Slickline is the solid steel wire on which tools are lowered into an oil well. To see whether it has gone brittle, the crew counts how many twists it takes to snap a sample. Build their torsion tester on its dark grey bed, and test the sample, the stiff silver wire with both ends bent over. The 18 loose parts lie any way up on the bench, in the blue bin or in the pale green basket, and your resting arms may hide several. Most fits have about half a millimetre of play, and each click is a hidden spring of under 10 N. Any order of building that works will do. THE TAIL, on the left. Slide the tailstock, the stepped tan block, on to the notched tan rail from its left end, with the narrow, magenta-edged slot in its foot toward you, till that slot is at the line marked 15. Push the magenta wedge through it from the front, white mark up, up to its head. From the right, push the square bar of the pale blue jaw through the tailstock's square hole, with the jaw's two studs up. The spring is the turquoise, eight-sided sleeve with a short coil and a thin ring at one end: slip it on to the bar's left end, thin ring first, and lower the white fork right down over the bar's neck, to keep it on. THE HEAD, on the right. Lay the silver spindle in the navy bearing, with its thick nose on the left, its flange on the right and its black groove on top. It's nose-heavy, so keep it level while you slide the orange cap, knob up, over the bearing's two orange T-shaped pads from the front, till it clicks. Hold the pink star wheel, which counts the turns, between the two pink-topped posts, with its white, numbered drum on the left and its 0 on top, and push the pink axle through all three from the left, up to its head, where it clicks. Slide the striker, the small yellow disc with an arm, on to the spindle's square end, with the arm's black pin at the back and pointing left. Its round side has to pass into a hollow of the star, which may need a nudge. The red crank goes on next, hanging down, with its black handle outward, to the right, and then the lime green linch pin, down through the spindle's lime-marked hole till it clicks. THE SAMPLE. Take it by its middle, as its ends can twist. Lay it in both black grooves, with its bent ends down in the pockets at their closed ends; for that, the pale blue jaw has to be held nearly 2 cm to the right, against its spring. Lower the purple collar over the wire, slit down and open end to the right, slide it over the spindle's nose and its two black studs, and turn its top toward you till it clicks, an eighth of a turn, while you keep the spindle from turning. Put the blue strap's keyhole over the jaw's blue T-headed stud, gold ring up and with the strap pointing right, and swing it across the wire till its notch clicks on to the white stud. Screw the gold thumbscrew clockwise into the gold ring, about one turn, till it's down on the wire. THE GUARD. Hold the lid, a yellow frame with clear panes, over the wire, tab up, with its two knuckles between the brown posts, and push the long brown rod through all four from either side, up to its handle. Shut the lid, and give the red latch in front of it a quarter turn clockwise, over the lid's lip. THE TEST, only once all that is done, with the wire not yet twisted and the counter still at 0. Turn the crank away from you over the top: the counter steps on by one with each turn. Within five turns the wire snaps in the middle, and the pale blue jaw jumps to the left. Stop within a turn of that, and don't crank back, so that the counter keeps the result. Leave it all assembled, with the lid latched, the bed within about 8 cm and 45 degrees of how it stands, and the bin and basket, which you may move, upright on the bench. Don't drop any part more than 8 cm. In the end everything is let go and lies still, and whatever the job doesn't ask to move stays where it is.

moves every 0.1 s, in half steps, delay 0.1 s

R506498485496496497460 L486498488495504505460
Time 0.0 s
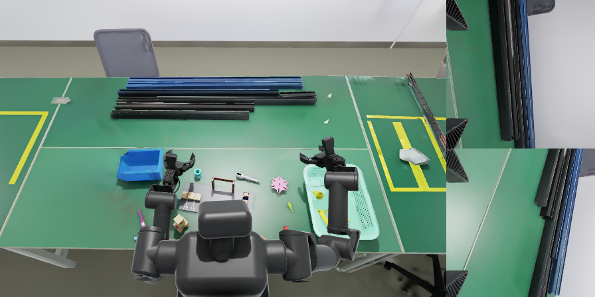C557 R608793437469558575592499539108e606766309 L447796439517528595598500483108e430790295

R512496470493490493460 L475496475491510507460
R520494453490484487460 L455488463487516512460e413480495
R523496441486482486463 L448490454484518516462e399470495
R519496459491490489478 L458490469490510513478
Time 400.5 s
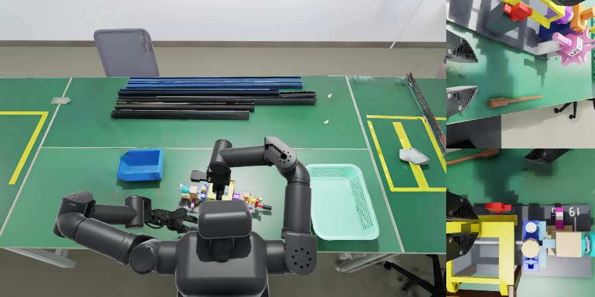C557 R495809378500600497517503599018e555703364 L471826342570571502501501400034e373716321

L550526437
L542524450496502502500
L532522470
L527520478
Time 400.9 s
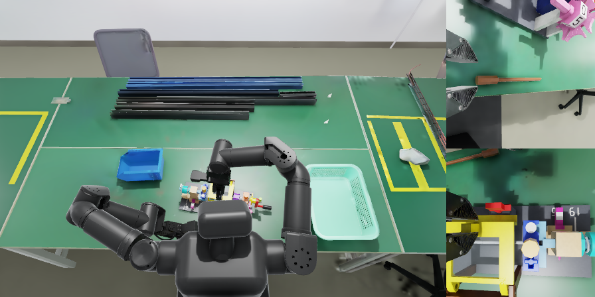C557 R495809378500600497517503599018e555703364 L481831331568573501501500400034e378721331

L513514490
L503506496
hold
hold
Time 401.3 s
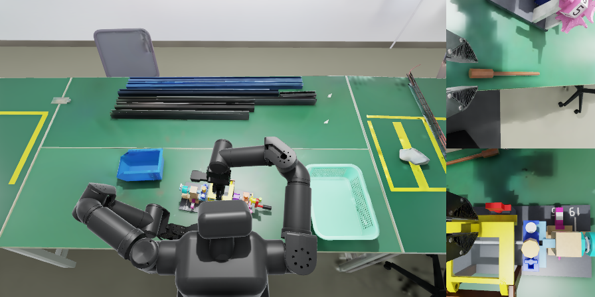C557 R495809378500600497517503599018e555703364 L483833329568573500500500400034e381724334

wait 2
L510510503500498502500
L523518505
L526522501
L522522499
L516520498
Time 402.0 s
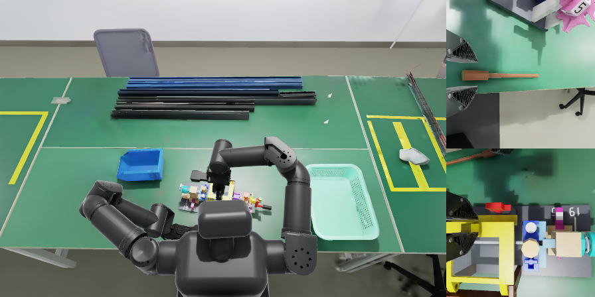C557 R495809378500600497517503599018e555703364 L488837330567574501501500400034e385728339

L514516500
L506508501
L506506501
L508510501
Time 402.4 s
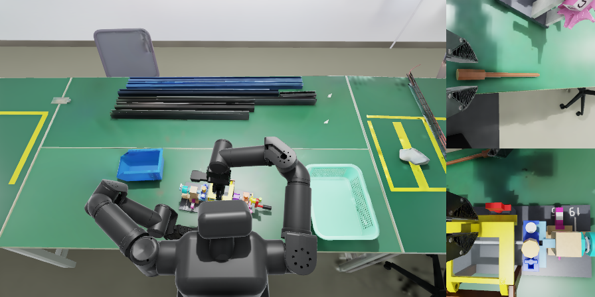C557 R495809378500600497517503599018e555703364 L490839329567574501501500400034e388730341

L510512501
L506510499
L502506500
L500506502
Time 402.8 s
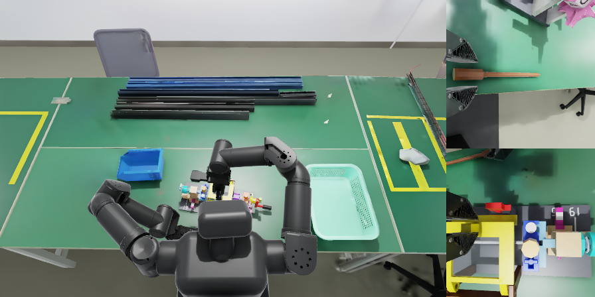C557 R495809378500600497517503599018e555703364 L491841329567574500501500400034e389732342

L500506502
L500504502500500500466
L500500500500500500466
L500500502500500500476
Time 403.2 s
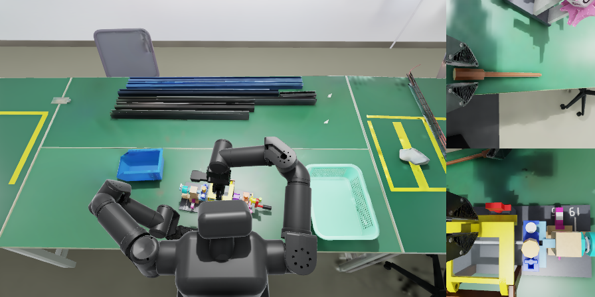C557 R495809378500600497517503599018e555703364 L491842329567574500501500400020e389733342

L500500500500500500485
L500500500500500500485
L500500502500500500485
hold
L500500500
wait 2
L498480500
L498460500
L481440510
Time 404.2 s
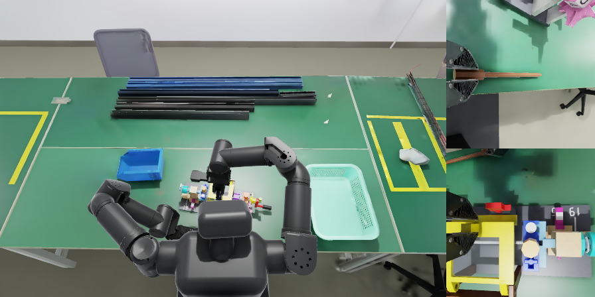C557 R495809378500600497517503599018e555703364 L491839329567574500501499400016e388730341

L462430517500502500490
L432422535502504500490
L413418543
L414430549504500499490
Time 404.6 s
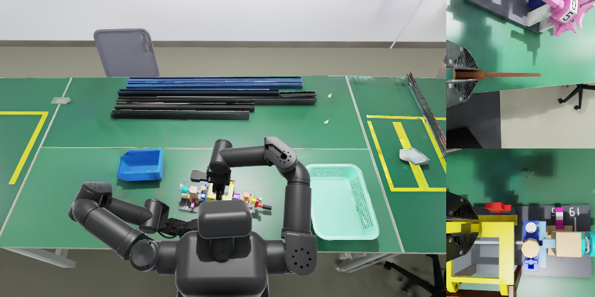C557 R495809378500600497517503599018e555703364 L481826332567574497497498400016e378718330

L425440546506500497490
L433446543506502497490e471470401
L454458536e493456463
L437454542
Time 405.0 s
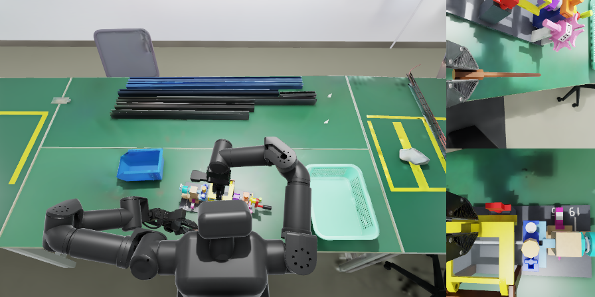C557 R495809378500600497517503599018e555703364 L467815338568573496495499400016e369709308

L411440548502502502490
L391434560502504504490
L405444589502504504490
L423454609502504502490
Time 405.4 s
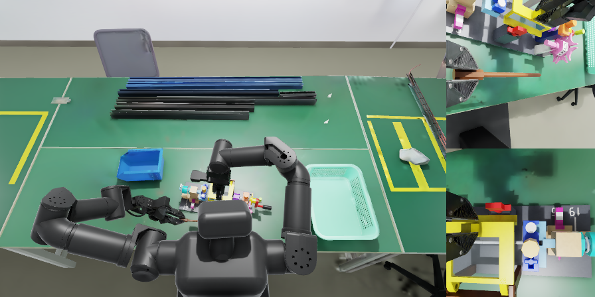C557 R495809378500600497517503599018e555703364 L450803348568573494493499400016e372693309

L457468620504504499490e482560500
L479484618504504499490e482584514
L497492617
L500498613504502498490
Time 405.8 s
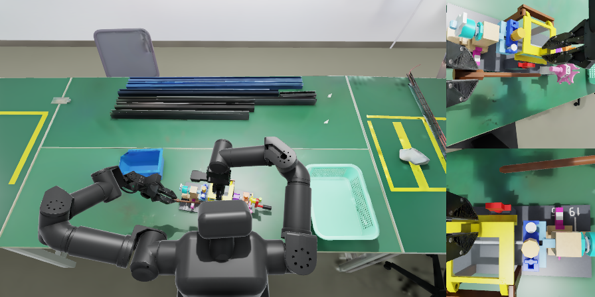C557 R495809378500600497517503599018e555703364 L442797371568573493489500401016e372701312

L503506615500506498490
L500514623
L501534621500504502490
L500550609500506502490
